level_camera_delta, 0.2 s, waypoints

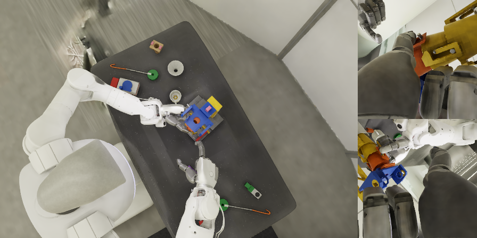R 36 1009 16, -49 73 49, -73 -3 -68, 84, tips -60 -49 198, -58 -148 197, -23 -77 97, -4 -81 91, 15 -88 82. L 56 1123 150, 69 5 -72, 72 9 69, 67, tips -52 61 200, -52 143 199, -21 75 100, -1 76 94, 18 83 84. Camera 1322, 0 99 16, 100 0 0

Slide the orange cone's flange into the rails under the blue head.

R500500500498501500501t500500500i500501500 L503500503500500500459t500499500i500500500
